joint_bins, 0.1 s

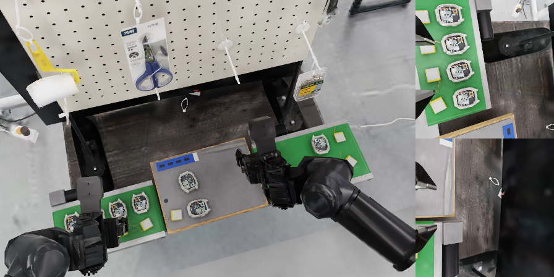R joints -28 -31 42 -94 -74 41 -48, 547 -149 180, 68 5 -74, 6 -100 -1, 42. L joints -31 48 -45 -100 100 53 53, 459 219 171, 42 -6 -91, -14 -99 0, 56. Camera 161 56 1198, 40 -10 -91, -25 -97 0

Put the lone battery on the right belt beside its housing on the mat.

132 121 125 127 129 123 133 100 128 128 128 128 128 128 128 134
